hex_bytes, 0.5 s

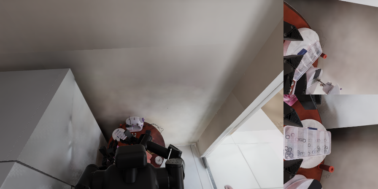R -221 1287 556, -62 62 49, 62 0 78, 67. L -297 1263 499, 6 37 93, 92 -38 9, 30. Camera 1346, -2 75 66, 100 2 0

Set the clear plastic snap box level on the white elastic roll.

79D8158B3800800800BFB800800800800800800B2F
